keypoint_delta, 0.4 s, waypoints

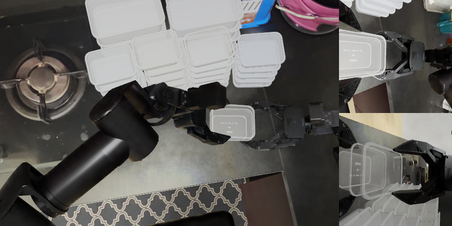R 188 936 201, -95 31 2, 2 0 100, 75. L 142 879 204, 71 71 -2, -3 0 -100, 80. Camera 1023, 0 97 25, 100 0 0

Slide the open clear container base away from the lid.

R522507495499501553503501472 L501500499501501540499501459
